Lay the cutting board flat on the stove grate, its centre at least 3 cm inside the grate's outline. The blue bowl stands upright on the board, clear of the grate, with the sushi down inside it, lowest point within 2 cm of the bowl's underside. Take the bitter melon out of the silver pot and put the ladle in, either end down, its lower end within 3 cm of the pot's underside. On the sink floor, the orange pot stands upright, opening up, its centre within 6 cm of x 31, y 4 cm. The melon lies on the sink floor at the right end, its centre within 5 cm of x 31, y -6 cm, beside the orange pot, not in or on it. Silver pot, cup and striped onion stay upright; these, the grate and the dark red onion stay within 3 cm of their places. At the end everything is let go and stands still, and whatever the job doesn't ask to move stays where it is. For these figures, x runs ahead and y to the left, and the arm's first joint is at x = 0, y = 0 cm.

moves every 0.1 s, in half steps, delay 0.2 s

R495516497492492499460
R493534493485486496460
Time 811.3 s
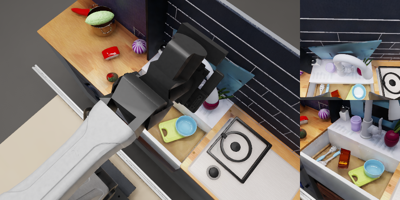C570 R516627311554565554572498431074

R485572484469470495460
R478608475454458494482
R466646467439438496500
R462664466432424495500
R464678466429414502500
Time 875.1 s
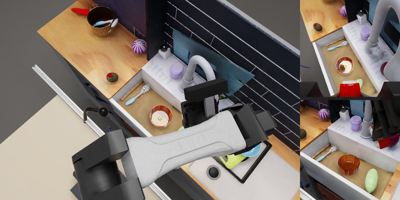C570 R530654289477573564596508525033

R655490459464490457490
R659498457449484452490
R638518454442480455490
R617532458439480462490
R574552469450482478490
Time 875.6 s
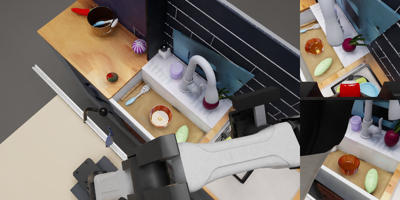C570 R559653284494586551596490527033

R553562477461488486490
R533558482476492490490
R527550489484494491490
R519532495490494491490
R520516499494494491490
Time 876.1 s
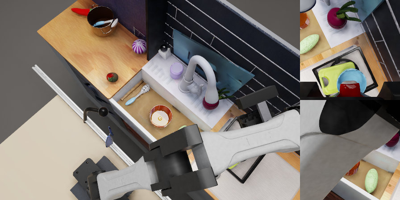C570 R566665280496595531593493535033

R516506501497494492490
R512506502497494494490
R510506500497494494490
R510506500497494494490
R508504501497496496490
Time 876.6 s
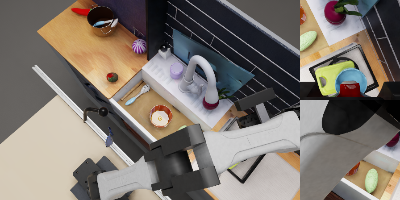C570 R568666280498595530593491536033

R504504501
hold
hold
hold
hold
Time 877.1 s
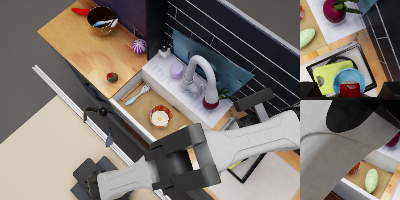C570 R569666280498596529592490537033

hold
R501512504
R499528506
R499544508498500502490
R497552509
R501542508498500502490
R503534504
R504520501
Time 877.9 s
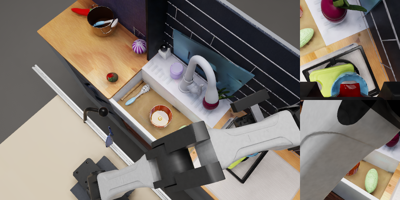C570 R568674282496596528592492539033

R502510500
R500504498500502502514
R498504498500504502508
R496504499500502502506
R496502499500502502494
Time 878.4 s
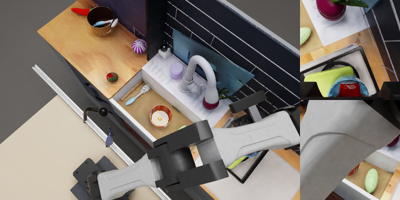C570 R569676282497596528592492539041

hold
R496502499
R496502499
hold
hold
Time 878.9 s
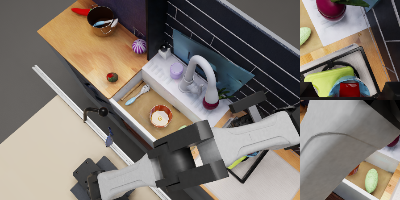C570 R569676282496596528592492539040

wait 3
R500482500
R500466500
R494436499
R491412497
R468410491
R445414485
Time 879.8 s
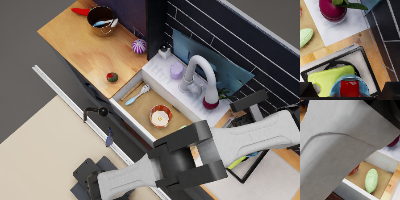C570 R568670282496596528592493538040

R426422480
R423426478
R442440483
R460454489
R479470493
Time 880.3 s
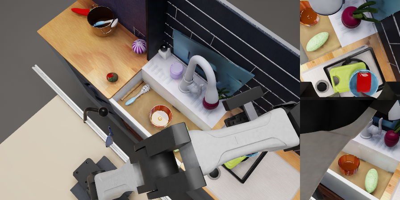C570 R556660278495596527592494538040

R489478498
R496478499
R498476500
R498478500
R498476500
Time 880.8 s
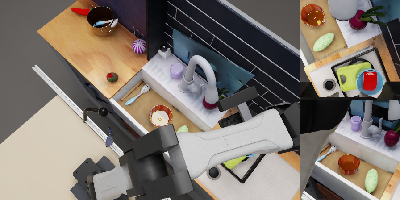C570 R554659277494596527592494538040

R498478500
R498482500
R498490500
hold
hold
hold
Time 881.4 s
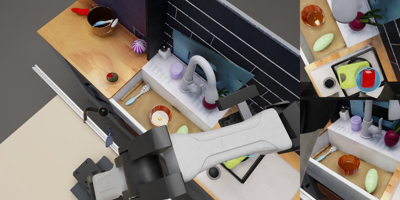C570 R554656277496596528592492538040

hold
hold
hold
hold
hold
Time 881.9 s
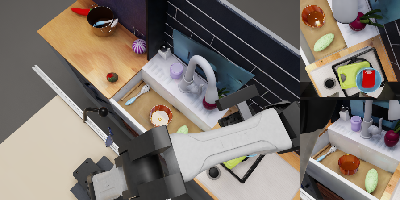C570 R554656277496596528592493538040

hold
hold
hold
hold
hold
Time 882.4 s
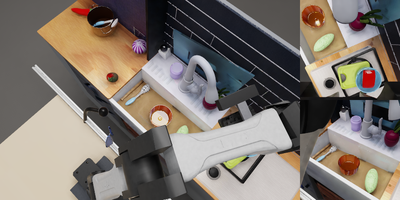C570 R554656277496596528592493538040

done
